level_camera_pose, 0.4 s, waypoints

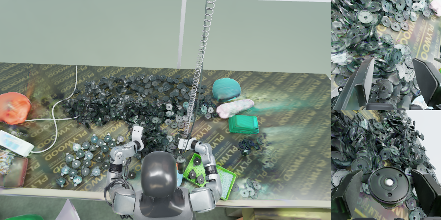R 70 992 500, -76 37 54, 24 -62 75, 62. L -80 973 489, 50 55 67, 87 -35 -36, 49. Camera 1114, 1 82 57, 100 -1 0
R517748375424537554524438575062 L480743372550555567587465464049

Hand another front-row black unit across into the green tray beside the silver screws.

R538750358431547556535454581021 L439749365522570568597479490049
